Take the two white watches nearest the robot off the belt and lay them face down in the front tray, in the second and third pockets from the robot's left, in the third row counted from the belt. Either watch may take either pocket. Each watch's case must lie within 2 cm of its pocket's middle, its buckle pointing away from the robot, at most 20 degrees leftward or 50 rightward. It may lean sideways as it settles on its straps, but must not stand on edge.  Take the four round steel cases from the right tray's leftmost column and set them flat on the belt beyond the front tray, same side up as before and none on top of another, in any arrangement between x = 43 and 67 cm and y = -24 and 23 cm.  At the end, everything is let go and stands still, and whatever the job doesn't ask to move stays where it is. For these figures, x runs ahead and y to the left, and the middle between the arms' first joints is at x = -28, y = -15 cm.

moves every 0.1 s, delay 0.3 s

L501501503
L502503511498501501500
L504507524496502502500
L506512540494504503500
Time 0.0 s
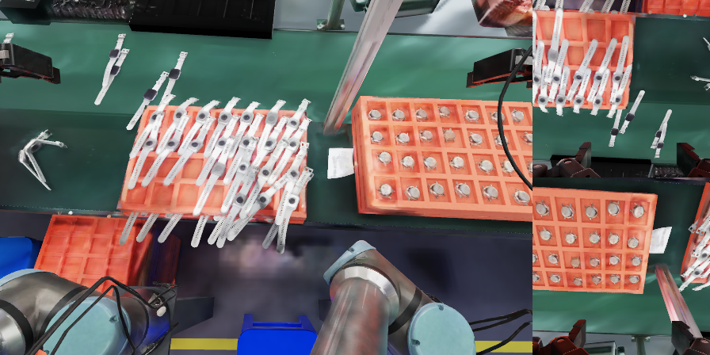C568 R591589322501587549400500502088 L408589326500587548400500501088

L508520557491506505500
L509530574489508505500
L508543588486509506500
L506558599484510506500
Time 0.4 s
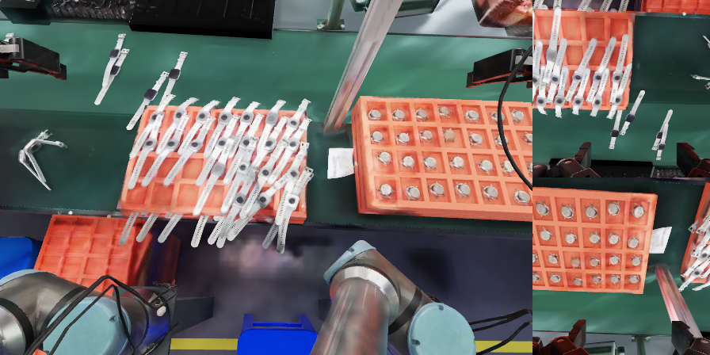C568 R591589322501587549400500502088 L409592332499589545400498503088

L502574607483511505500
L500562584487509504500
L497575586486509503500
L493589586486509502500
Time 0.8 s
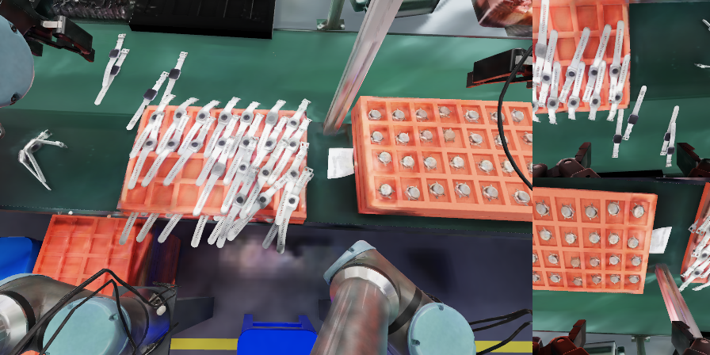C568 R591589322501587549400500502088 L411602353498594534401493511088

L493573567488507502500
L489589571487508501500
L485601569487509501500
L487583554489507500500
